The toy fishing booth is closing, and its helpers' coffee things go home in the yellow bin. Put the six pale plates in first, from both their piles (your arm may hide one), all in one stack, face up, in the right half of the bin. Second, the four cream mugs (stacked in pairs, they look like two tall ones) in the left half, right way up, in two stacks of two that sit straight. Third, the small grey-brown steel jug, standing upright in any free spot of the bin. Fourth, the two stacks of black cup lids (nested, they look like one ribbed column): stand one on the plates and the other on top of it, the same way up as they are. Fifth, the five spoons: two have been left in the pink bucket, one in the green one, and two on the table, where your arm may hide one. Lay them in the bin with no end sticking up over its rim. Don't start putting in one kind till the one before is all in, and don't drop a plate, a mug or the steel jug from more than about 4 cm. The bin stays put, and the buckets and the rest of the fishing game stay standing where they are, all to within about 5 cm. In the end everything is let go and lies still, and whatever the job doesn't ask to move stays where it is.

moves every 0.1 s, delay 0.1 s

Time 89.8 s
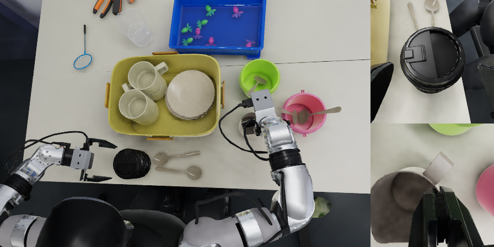C576 R519700285492594533597500524006e527639232 L412685252577562489488499401083e368630221

R501494505
R501493505503501500494
R502493505503501499494
R501495505
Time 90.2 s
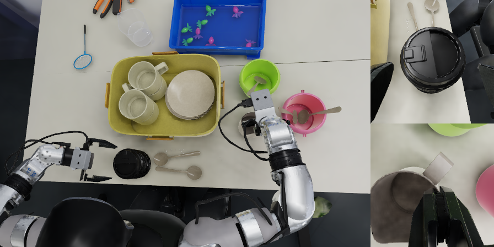C576 R519699285492594534597500524006e527639232 L412685252577562489488499401083e368630221

R501498503
R501498502
hold
hold
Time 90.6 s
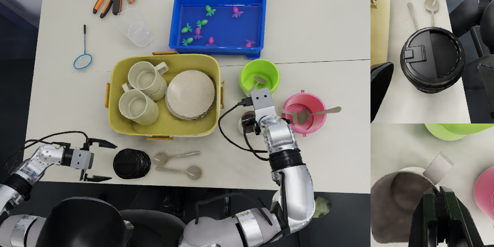C576 R519698286492593535597499524006e527638232 L412685252577562489488499401083e368630221

hold
R496483498500497503494
R492467496501494506494
R485450494501490509494
R479444493500487512494
R473442495501486512494
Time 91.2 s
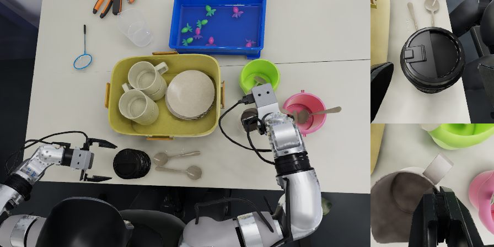C576 R517685286483591537595505531006e528632230 L412685252577562489488499401083e368630221

R471445497502485511494
R469461503502486507494
R469476509503488504494
R469486512503489502494
